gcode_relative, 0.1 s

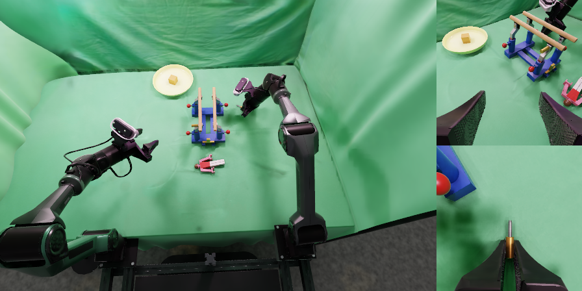R 535 -180 17, 20 36 -91, 86 -52 -2, 9. L 319 184 155, 67 -55 -50, -62 -78 1, 70. Camera -89 -36 883, 45 -2 -89, -3 -100 1

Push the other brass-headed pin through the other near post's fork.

T1 G91 G1 X0.0 Y0.0 Z0.0 A0.0 B0.0 C0.0 S0.0
T2 G91 G1 X0.0 Y0.0 Z0.0 A0.0 B0.0 C0.0 S69.8
